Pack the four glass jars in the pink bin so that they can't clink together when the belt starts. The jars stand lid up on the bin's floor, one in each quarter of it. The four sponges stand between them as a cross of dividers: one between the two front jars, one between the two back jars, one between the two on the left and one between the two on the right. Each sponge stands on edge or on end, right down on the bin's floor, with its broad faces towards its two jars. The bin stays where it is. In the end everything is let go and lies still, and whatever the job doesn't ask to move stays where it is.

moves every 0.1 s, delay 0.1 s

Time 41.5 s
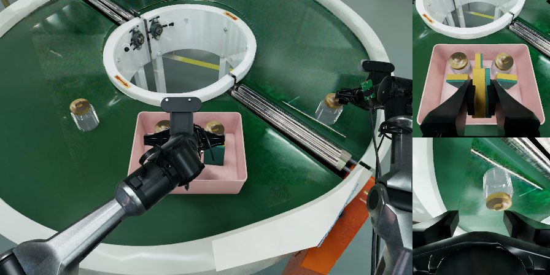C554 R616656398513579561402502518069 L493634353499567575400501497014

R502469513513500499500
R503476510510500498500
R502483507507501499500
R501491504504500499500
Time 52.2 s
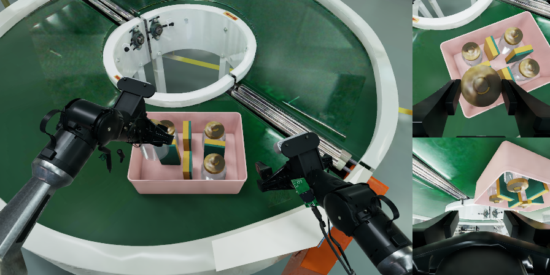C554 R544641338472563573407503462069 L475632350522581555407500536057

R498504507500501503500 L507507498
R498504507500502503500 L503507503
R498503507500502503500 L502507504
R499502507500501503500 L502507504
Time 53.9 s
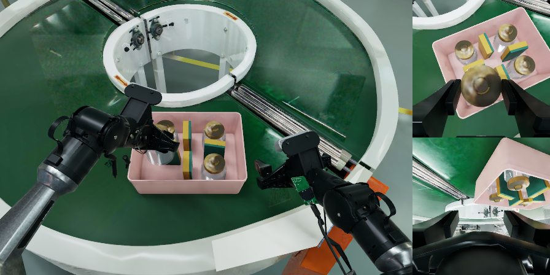C554 R544642340471562573407501463069 L477637350522581555407500538057

L501559501
L501559501
L501553501
L501539502
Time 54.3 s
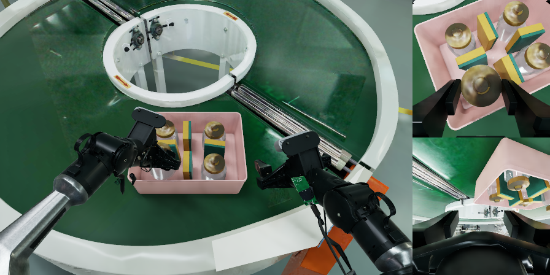C554 R544642340471562573407501463069 L476655350522582553407500538057

L501530502
L501520502
L501514502
L500508501
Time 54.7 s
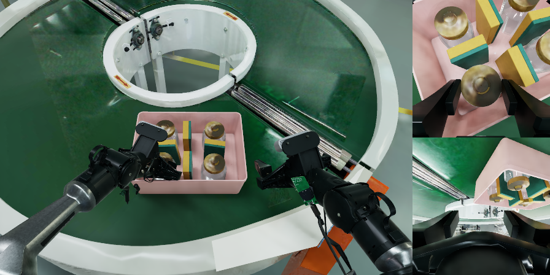C554 R544642340471562573407501463069 L476665350523581554408501538057

L500504500
L500502500
hold
hold
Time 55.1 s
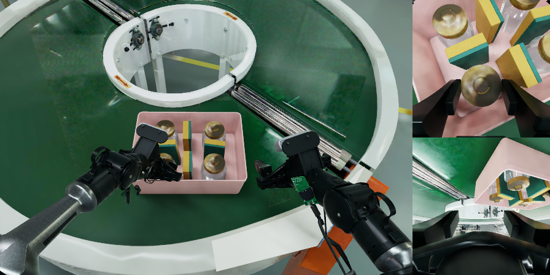C554 R544642340471562573407501463069 L477666350523581554407501538057

hold
L500502499500499500515
L500502499500499501515
L500502499500500501509
L498503498
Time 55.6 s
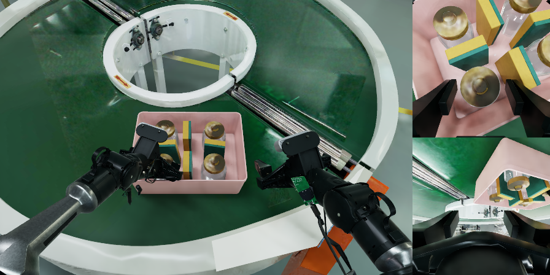C554 R544642340471562573407501463069 L477665350523580556407501537070

L497495497
L496488496
L488476492500499500500
L480464491503497499500
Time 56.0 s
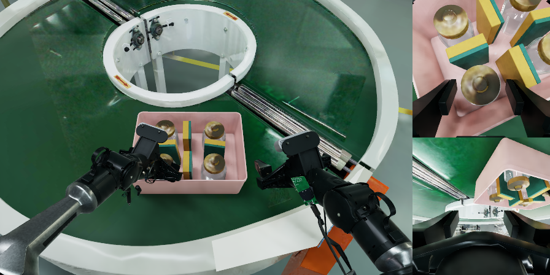C554 R544642340471562573407501463069 L476664350523580555407501537070

L464458487507494497500
L450459484509491496500
L440465479510489496500
L439468479512488496500
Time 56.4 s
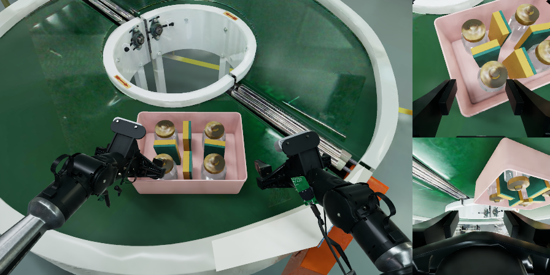C554 R544642340471562573407501463069 L463649344521574564404501529070

L448473482512489496500
L456479486511490497500
L468486491508492498500
L477491494506494499500
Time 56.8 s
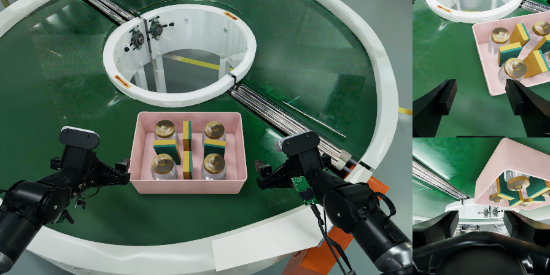C554 R544642340471562573407501463069 L447640337515564576402501518070

L487497499503497499500
L494501502
L497503504
L499503505
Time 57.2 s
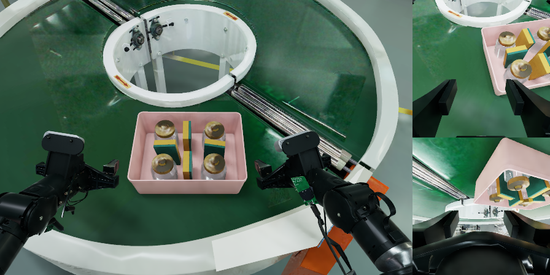C554 R544642340471562573407501463069 L444639336513562578401501516070

L499503505
L499503505
L500503504
L500504503
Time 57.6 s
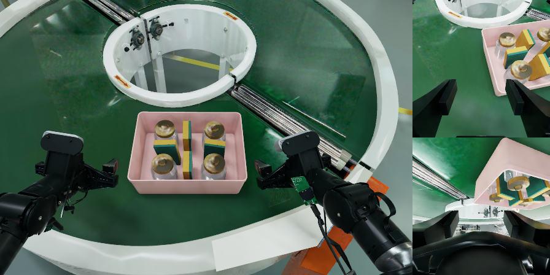C554 R544642340471562573407501463069 L444638336514561578401502516070

L500504503
L500503502
hold
hold
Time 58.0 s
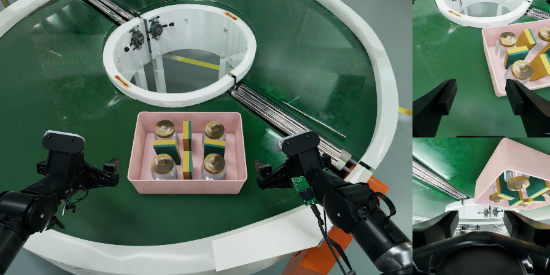C554 R544642340471562573407501463069 L444639337513562578401502516070

hold
hold
hold
hold
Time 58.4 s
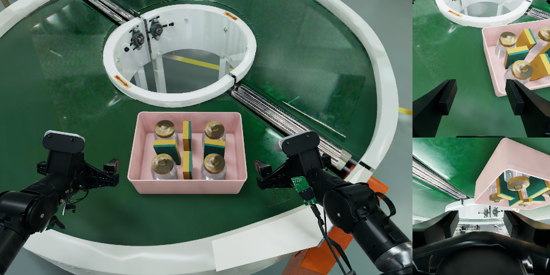C554 R544642340471562573407501463069 L444639337513562578401502516070

hold
hold
hold
hold
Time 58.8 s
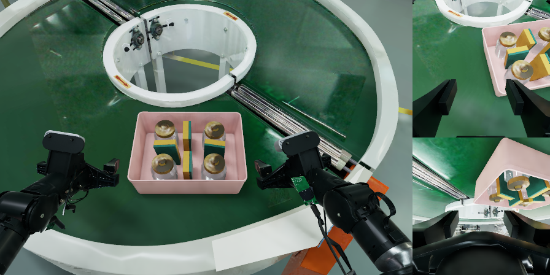C554 R544642340471562573407501463069 L444639337513562578401502516070

hold
hold
hold
hold
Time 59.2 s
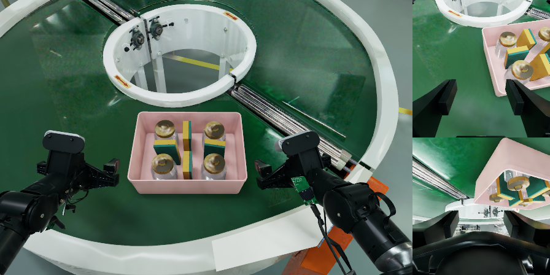C554 R544642340471562573407501463069 L444639337513562578401502516070

done
